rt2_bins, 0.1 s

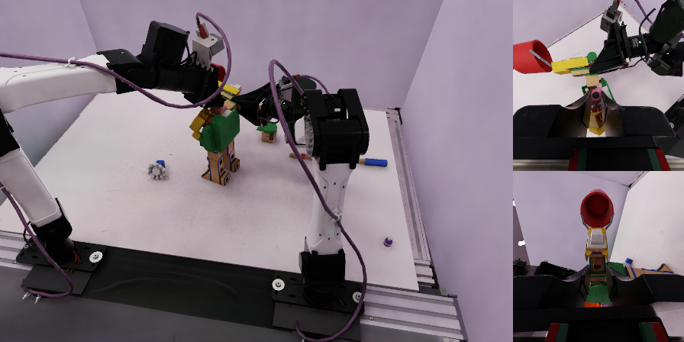R 404 -54 217, 42 91 3, 19 -5 -98, 31. L 344 -17 263, 68 -57 -46, -63 -78 3, 18. Camera -346 -219 727, 70 11 -71, 15 -99 0

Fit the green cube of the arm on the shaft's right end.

0 130 129 125 128 129 127 202 128 128 128 128 128 128 245
